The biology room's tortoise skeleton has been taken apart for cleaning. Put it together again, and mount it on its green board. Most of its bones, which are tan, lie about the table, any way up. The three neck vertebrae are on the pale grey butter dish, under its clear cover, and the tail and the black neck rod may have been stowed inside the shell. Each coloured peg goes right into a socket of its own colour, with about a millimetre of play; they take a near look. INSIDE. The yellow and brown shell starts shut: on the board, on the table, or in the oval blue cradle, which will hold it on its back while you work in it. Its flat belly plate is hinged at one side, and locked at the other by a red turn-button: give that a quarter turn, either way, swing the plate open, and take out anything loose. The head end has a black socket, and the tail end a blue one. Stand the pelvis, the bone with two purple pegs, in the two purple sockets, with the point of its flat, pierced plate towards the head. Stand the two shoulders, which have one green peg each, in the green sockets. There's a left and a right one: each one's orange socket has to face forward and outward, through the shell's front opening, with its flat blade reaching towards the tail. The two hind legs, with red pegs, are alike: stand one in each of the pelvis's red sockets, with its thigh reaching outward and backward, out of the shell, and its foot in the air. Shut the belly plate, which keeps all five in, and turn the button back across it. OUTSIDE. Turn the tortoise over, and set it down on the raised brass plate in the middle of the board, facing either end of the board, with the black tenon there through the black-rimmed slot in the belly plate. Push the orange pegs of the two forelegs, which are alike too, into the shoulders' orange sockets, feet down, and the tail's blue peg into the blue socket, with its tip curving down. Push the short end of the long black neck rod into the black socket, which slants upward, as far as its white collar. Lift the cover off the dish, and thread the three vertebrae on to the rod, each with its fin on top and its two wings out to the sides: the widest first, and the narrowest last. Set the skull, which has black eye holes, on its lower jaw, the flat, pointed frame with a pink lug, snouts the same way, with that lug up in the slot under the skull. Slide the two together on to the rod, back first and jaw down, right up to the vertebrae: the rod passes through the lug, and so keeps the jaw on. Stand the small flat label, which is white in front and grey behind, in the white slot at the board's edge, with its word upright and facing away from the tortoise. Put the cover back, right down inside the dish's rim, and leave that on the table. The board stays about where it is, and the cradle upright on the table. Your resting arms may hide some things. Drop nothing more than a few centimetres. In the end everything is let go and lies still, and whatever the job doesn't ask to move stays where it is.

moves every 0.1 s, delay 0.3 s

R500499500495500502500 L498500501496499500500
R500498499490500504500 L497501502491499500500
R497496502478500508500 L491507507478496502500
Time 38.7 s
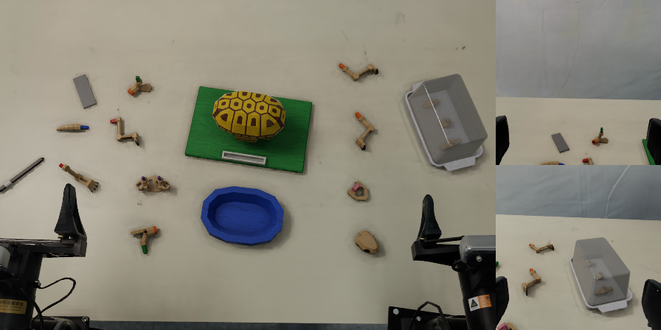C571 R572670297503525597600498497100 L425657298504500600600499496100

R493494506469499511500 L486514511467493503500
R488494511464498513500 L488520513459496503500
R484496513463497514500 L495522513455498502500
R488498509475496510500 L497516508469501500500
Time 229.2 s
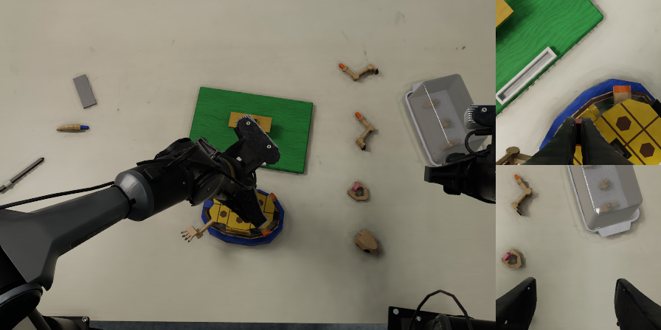C571 R575671307501592540600501494059 L496697309527594523564500423006

L498501500498463500495
L499501500498463500495
L499501500499469500495
L499501500499475500495
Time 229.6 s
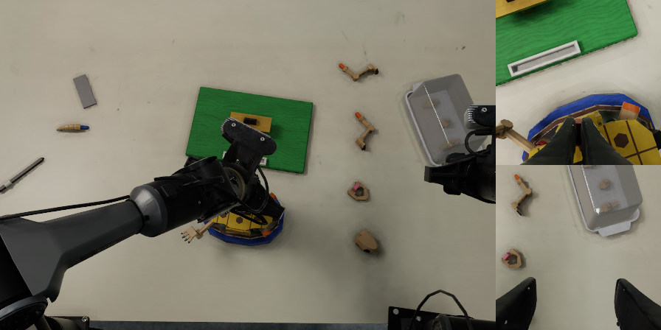C571 R575671307501592540600501494059 L496697309517593532589500453006

L499501500499485500495
L500501500499492500495
L500501500499496500495
hold
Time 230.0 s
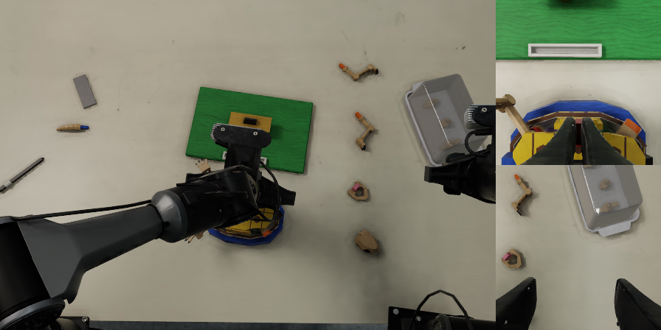C571 R575671307501592540600501494059 L496697309507593535598500481006

hold
L500501500499498500514
L500501500499499500513
L500501500500499500510
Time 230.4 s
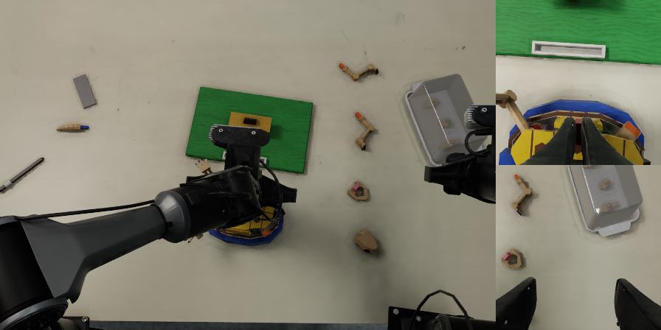C571 R575671307501592540600501494059 L495697309505593535599499487006

L501497501
L501496501
L501497501
L500489499
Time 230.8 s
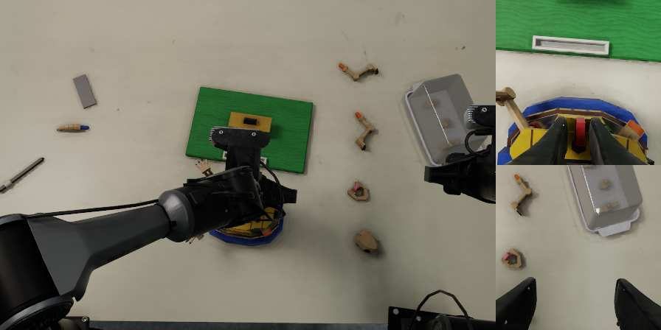C571 R575671307501592540600501494059 L495698309504594534599500489017

L500480496501502499500
L499475494
L500473494
L501481495
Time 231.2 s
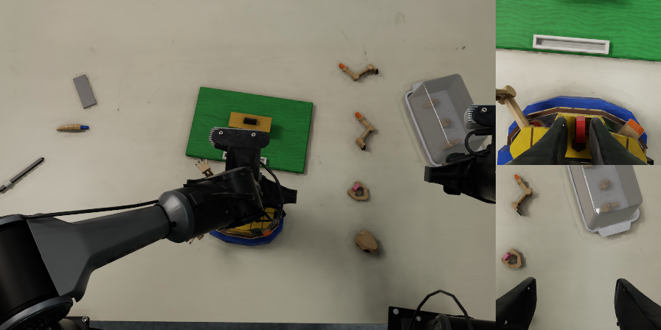C571 R575671307501592540600501494059 L495698308503594534599500489017

L502489498
L502494499
L502495500
L502495500
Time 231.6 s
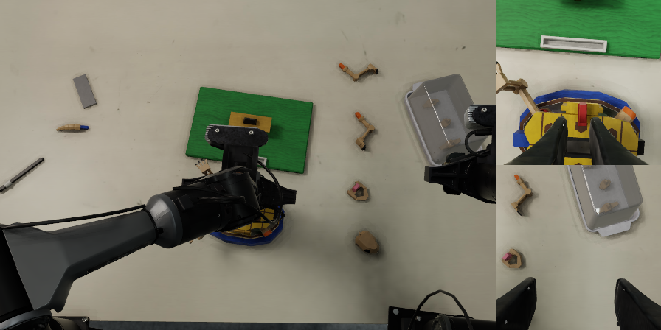C571 R575671307501592540600501494059 L494691307504594534599500489018

L503495500
L502496500
L502497500
hold
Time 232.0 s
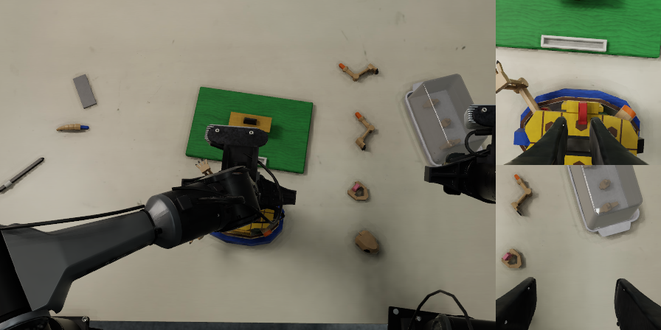C571 R575671307501592540600501494059 L494691307504594534599500488018

hold
hold
hold
L497501499499506503500
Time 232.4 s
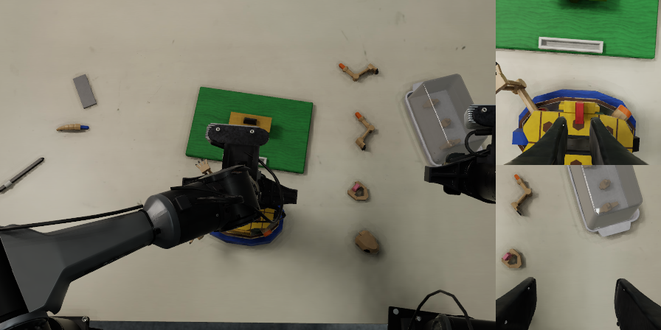C571 R575671307501592540600501494059 L495690307505594535599499488018

L495503498497512505500
L490505497494526508520
L486507496492536510520
L484507495491543510511
L484508493490546510500
L486507492491547507518
